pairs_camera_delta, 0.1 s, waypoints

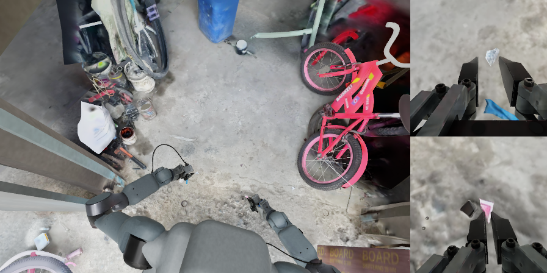R 278 399 1377, -33 -12 94, 84 -50 23, 7. L -79 233 1413, 51 6 86, 44 84 -31, 21. Camera 1454, 0 -38 -93

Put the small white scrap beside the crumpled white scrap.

R: position x=+0 y=+0 z=+0 rotation rx=+0.4 ry=+0.3 rz=+0.1 grip=-4 | L: position x=+9 y=+2 z=+14 rotation rx=+0.2 ry=+4.3 rz=+11.7 grip=+8
